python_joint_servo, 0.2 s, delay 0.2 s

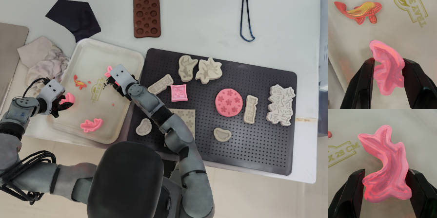R joints -85 8 43 47 44 40 3, 346 184 29, 43 67 -60, 82 -57 -5, 43. L joints -37 117 -63 5 -78 7 -44, 223 342 40, 43 -28 -86, -53 -85 2, 30. Camera 107 -36 774, 21 4 -98, 21 -98 0
right.servo_j([-1.481, 0.136, 0.746, 0.812, 0.769, 0.693, 0.054])
right.gripper.move(0.043)
left.servo_j([-0.644, 2.047, -1.098, 0.088, -1.367, 0.122, -0.773])
left.gripper.move(0.030)

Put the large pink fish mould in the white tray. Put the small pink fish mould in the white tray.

right.servo_j([-1.493, 0.175, 0.781, 0.920, 0.723, 0.603, 0.091])
right.gripper.move(0.024)
left.servo_j([-0.621, 2.015, -1.128, 0.113, -1.362, 0.098, -0.743])
left.gripper.move(0.015)
